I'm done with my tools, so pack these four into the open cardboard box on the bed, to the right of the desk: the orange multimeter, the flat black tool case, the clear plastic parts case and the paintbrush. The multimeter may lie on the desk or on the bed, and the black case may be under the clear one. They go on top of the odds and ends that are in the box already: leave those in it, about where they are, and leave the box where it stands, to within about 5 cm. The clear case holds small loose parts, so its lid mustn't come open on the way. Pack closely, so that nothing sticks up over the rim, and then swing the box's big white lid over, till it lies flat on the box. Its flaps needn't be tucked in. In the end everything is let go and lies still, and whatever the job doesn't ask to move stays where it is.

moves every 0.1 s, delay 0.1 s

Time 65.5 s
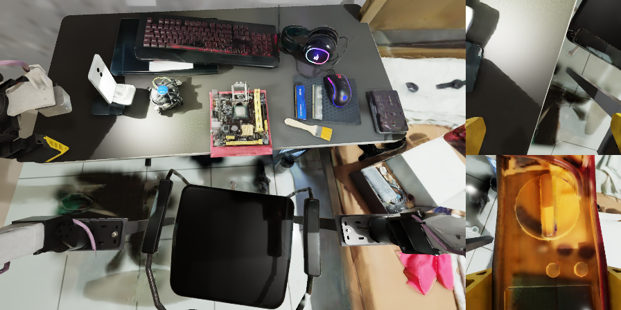C573 R666605271495589545589484542074 L412593290524596511538501407094

R532506499507504502490
R529513501507503501490
R527519502507502501490
R531526501507502501490
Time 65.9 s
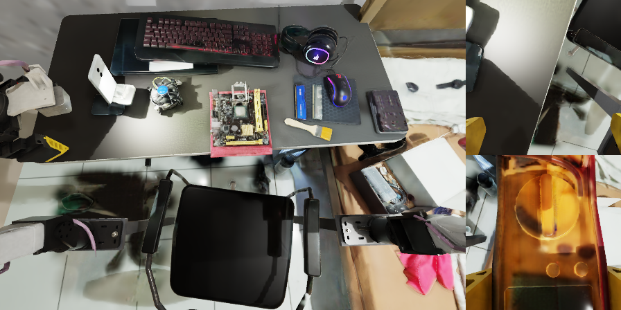C573 R676608267500589545592482536074 L412593290524596511538501407094

R528535501507502501490
R524539503507501500490
R517540506507499499490
R508546507507498501490
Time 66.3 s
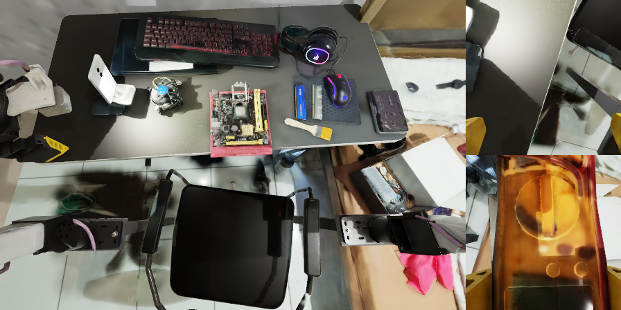C573 R684618265503589545593481532074 L412593290524596511538501407094

R503550507507497502490
R501549507507497501490
R500549508507497501490
R500549508507497500490
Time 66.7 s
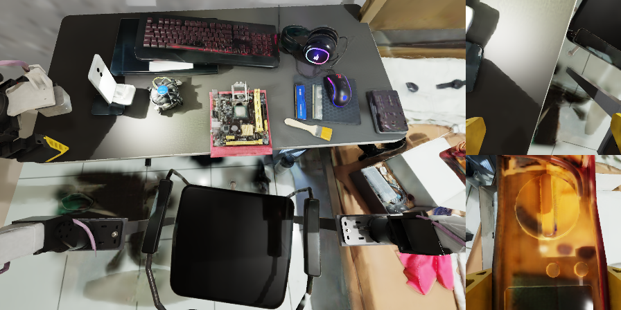C573 R686631265503589545592480533074 L412593290524596511538501407094

R500548509507497500490
R498549508507496501490
R498549508507496501490
R498548508507497501490
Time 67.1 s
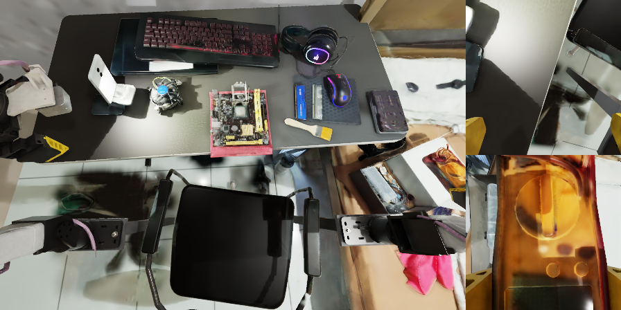C573 R686645265503589545591479535074 L412593290524596511538501407094

R497549508507497501490
R496547508507498501490
R496543508507498502490
R494531508507498502490
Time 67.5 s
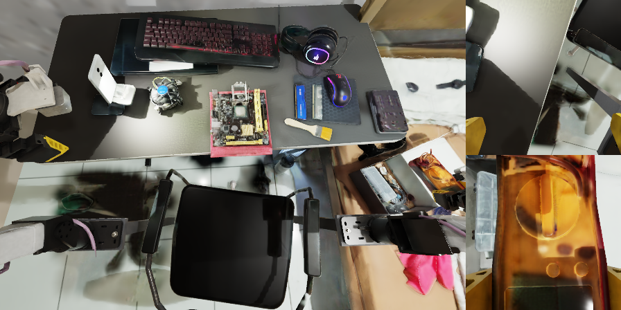C573 R688658265504589545591478536074 L412593290524596511538501407094

R493526507507498502490
R493523507507498503490
R491525507507498504490
R488525507507498505490
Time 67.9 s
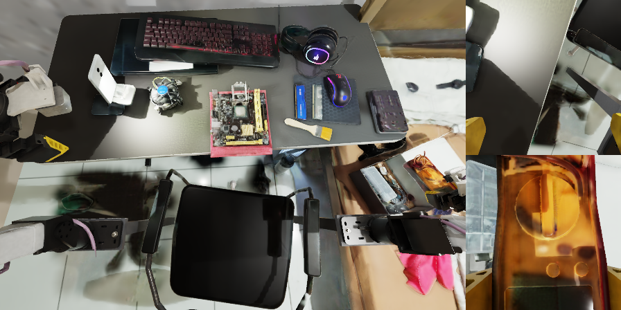C573 R689666265506589546590475536074 L412593290524596511538501407094

R490520507507499505490
R492516507507499504490
R492515507507499504490
R492516507507499504490
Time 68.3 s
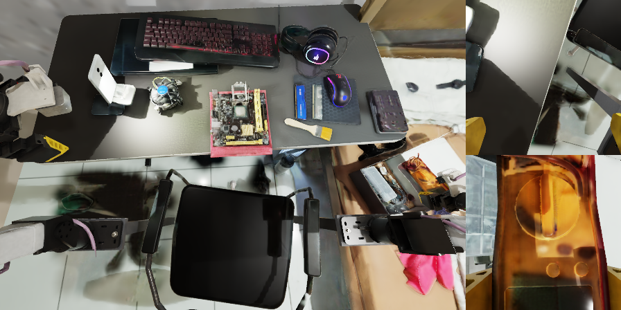C573 R689670265505589546590476536074 L412593290524596511538501407094

R492516507507499505490
R492514507507499505490
R491511507507499505490
R490508507507499504490
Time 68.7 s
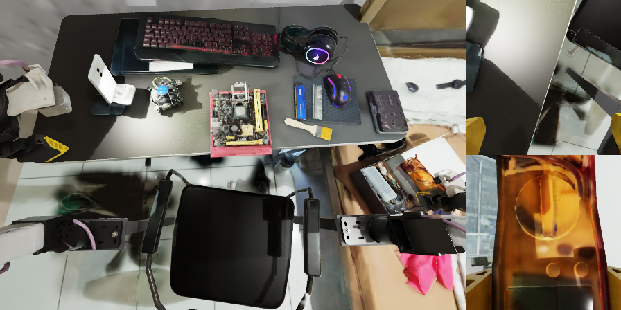C573 R689673265506589546590476536074 L412593290524596511538501407094

R489508508507498505490
R489508507507498505490
R487508507506498506490
R488506506506499505490
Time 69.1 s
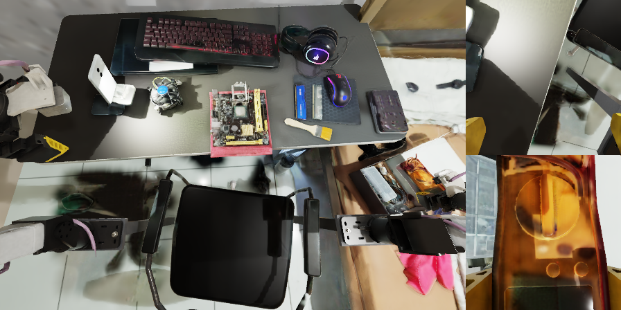C573 R689674265505588547590475536074 L412593290524596511538501407094

R492502505504499504490
R495500504503499502490
R497500502
R497501501
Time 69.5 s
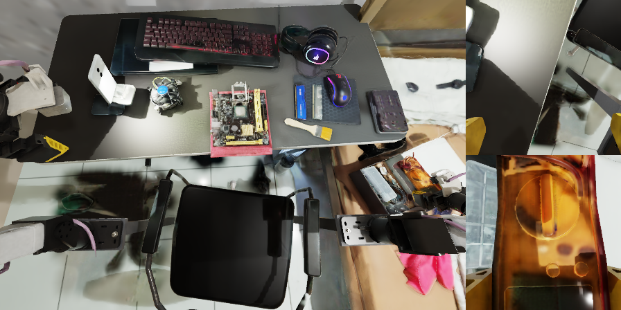C573 R687675267502586550590476536074 L412593290524596511538501407094

hold
hold
hold
R500508501497501496490
R501516503494502492490
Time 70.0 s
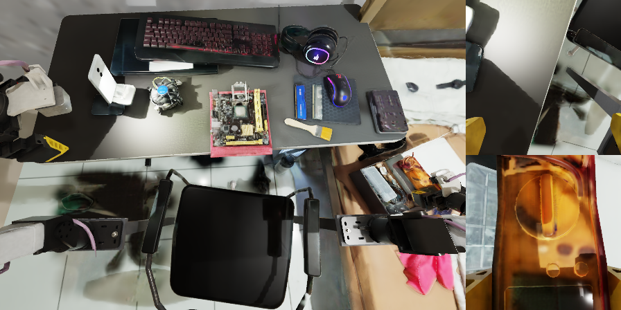C573 R687675267502586551590477536074 L412593290524596511538501407094

R502524503491502488490
R504528504489503486490
R509527503489504486490
R515523500489505485490
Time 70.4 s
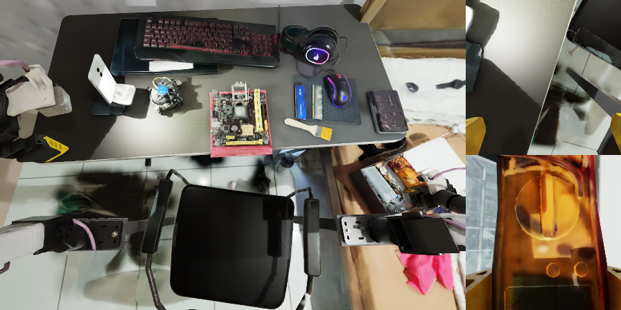C573 R684680269506588548588473538074 L412593290524596511538501407094

R518521500490506485490
R518520500490507486490
R515515499492506489490
R514512498493506491490
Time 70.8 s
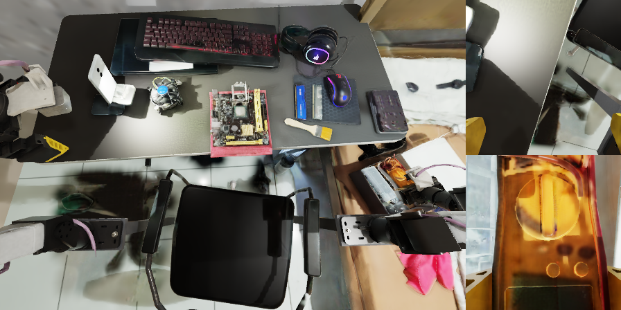C573 R685688270514590541586469540074 L412593290524596511538501407094

R514510498495505492490
R513507498495504492490
R513507499496504493490
R514506499496504493490
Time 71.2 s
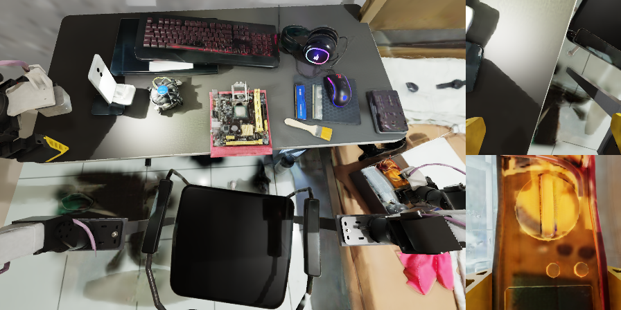C573 R685693270517591537586468539074 L412593290524596511538501407094

R514507499496503493490
R514508499496503493490
R514509499496503493490
R513510499496502494490
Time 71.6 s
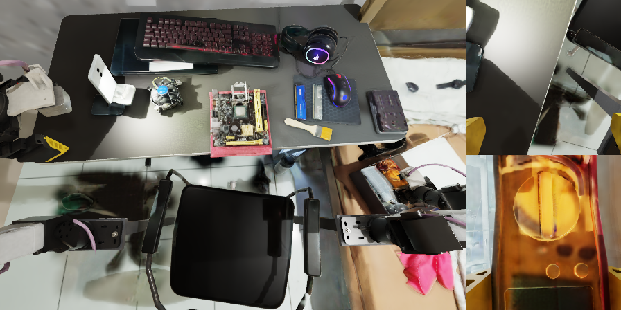C573 R686695271518591537586467538074 L412593290524596511538501407094

R512507499496502494490
R510504499496502494490
R510502499496502494490
R509502499496502494490
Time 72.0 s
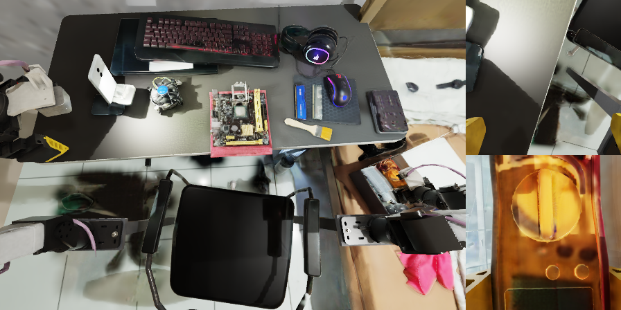C573 R687696271519591537586467538074 L412593290524596511538501407094

R509502499496502494490
R509502499496502494490
R509502499497502494490
R509502499497501495490
R509501499498501495490
R508501499498501496490
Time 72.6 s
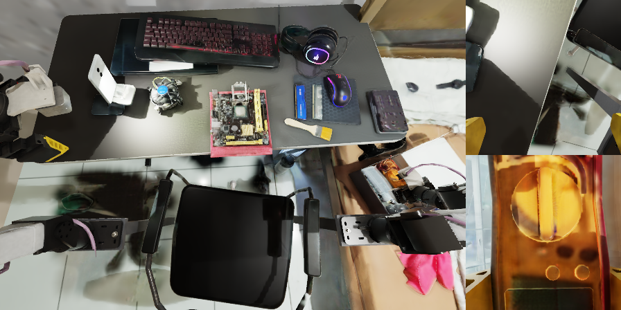C573 R687697271520591535586466538074 L412593290524596511538501407094

R507500499498501496490
R507500499498501496490
R507500499499501496490
R507500499499501496490
R507500499499501497490
R507500499499501496490
R507500499499501497490
R507500499499501497490
R507500499499501497490
R507500499499501497514
R507500499499501497512
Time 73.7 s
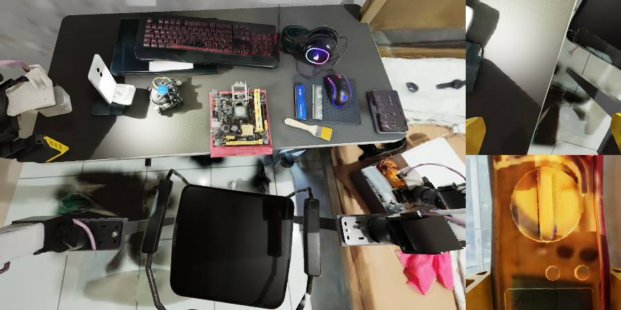C573 R687697271520591535586466538074 L412593290524596511538501407094

R507500499499501497511
R506500498499501497500
R506500499499501497500
R505500498
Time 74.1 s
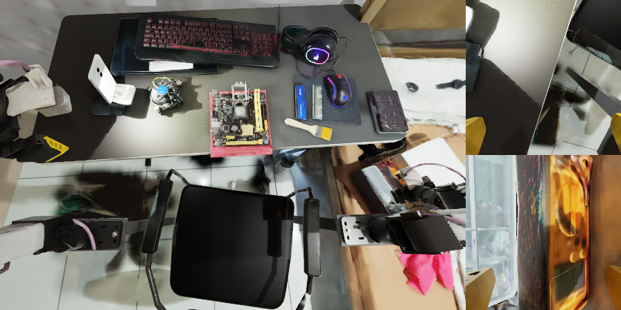C573 R688697271521591535586465538084 L412593290524596511538501407094

R504488496
R503476494
R500463494499501501500
R500452494499501504500
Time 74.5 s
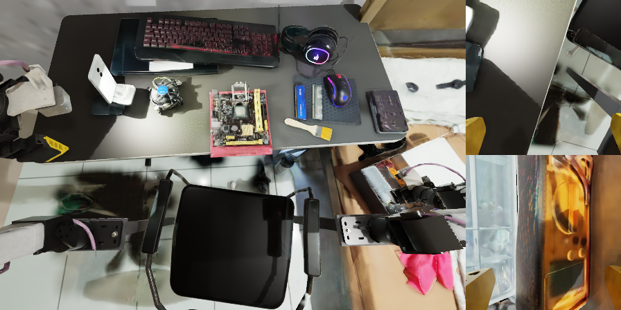C573 R687695270522591535585465538085 L412593290524596511538501407094

R496458494499501511500
R485471493499502520500
R473484492498502528506
R467488490498502533506
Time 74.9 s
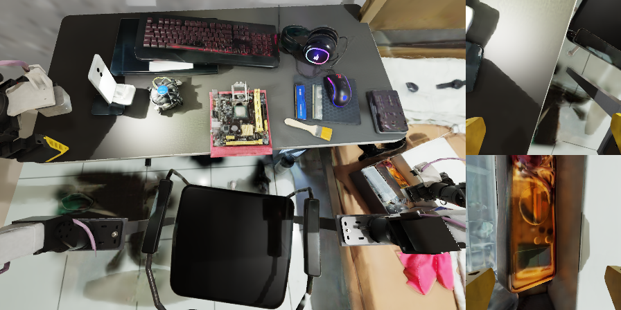C573 R690684272520592534586467538086 L412593290524596511538501407094

R465485491499502534507
R466482492500503534500
R467485492500502527500
R468489492500502521500
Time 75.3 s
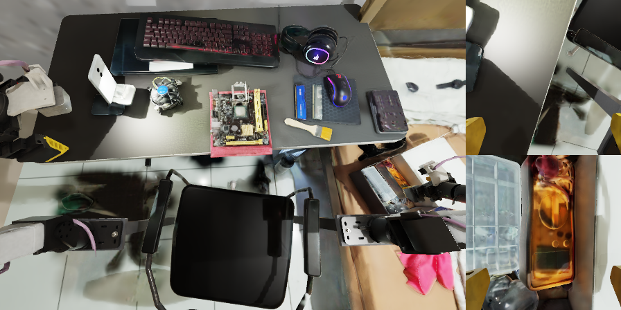C573 R688682271499594533592488537093 L412593290524596511538501407094

R469493491500502516500
R475494492500502513500
R481494493501502510500
R483494494501502509500
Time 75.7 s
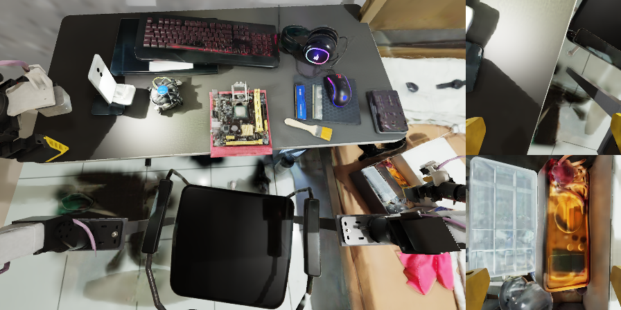C573 R684681271491594533593496537093 L412593290524596511538501407094

R485494495500501508500
R487495497500501506500
R491495498500500504500
R496495499
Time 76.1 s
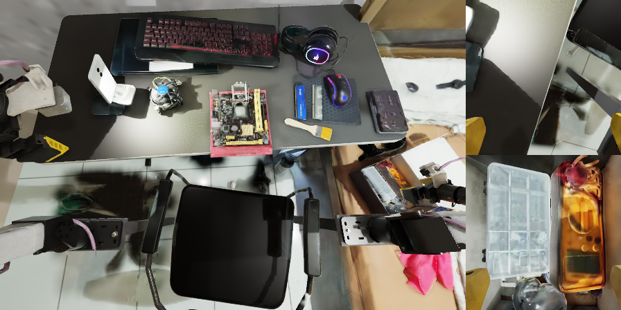C573 R681681269485593534593502536093 L412593290524596511538501407094

R501495500
R504496501
R504497501
R502500500
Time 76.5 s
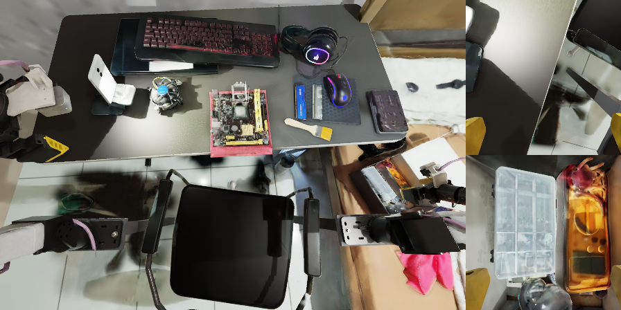C573 R680680269484593534593504536093 L412593290524596511538501407094

hold
hold
R505504500498500499460
R509507500496500498460
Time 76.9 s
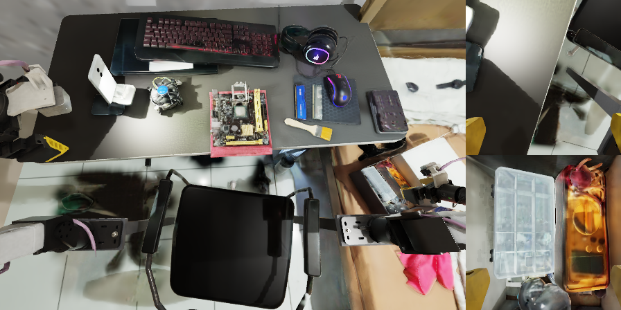C573 R680679269484593534593503536085 L412593290524596511538501407094

R513510500494500497460
R516513499492500497460
R514517498491501497460
R510521497490501499473
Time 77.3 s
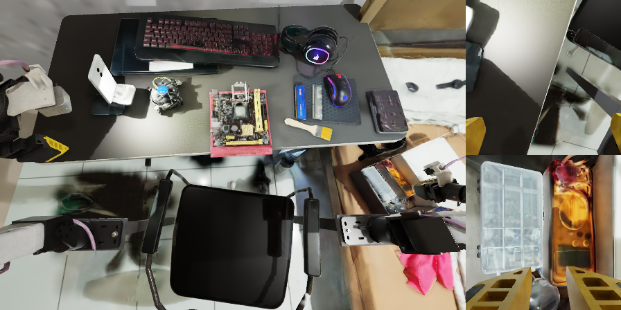C573 R685679270488594532594500535018 L412593290524596511538501407094

R506526496490501500490
R508528496490501500500
R506530496492500500500
R505532496494500500500
